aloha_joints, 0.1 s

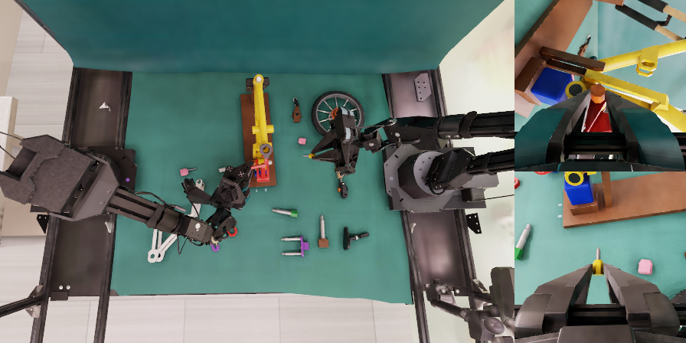R joints -30 -9 66 -71 -28 54, 62 -154 77, -9 74 -66, 99 0 -13, 12. L joints -25 26 24 81 77 123, 19 33 117, 86 -44 -27, 30 2 95, 15. Camera -150 25 793, 22 -2 -97, 0 -100 2
[-0.438, 0.447, 0.414, 1.417, 1.343, 2.155, 0.25, -0.519, -0.155, 1.149, -1.240, -0.493, 0.942, 0.19]

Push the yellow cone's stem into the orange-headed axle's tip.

[-0.438, 0.447, 0.414, 1.417, 1.343, 2.155, 0.00, -0.523, -0.092, 1.005, -1.448, -0.611, 1.248, 0.00]
